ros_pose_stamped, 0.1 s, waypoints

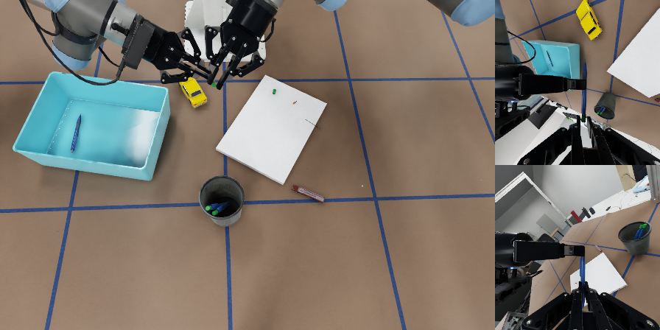R 362 -46 228, 21 84 -49, 55 -52 -65, 9. L 421 -23 275, 55 -52 -66, 21 85 -49, 19. Camera 847 -9 802, -41 7 -91, 6 100 5
right_pose: {position: {x: 0.3619, y: -0.0460, z: 0.2278}, orientation: {x: -0.840, y: -0.204, z: -0.234, w: 0.446}}
right_gripper: {position: 0.0093}
left_pose: {position: {x: 0.4212, y: -0.0235, z: 0.2753}, orientation: {x: 0.024, y: 0.910, z: -0.276, w: 0.308}}
left_gripper: {position: 0.0187}

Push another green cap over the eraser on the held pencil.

right_pose: {position: {x: 0.3619, y: -0.0455, z: 0.2272}, orientation: {x: -0.841, y: -0.200, z: -0.232, w: 0.447}}
right_gripper: {position: 0.0003}
left_pose: {position: {x: 0.4163, y: -0.0247, z: 0.2708}, orientation: {x: 0.035, y: 0.923, z: -0.274, w: 0.267}}
left_gripper: {position: 0.0241}
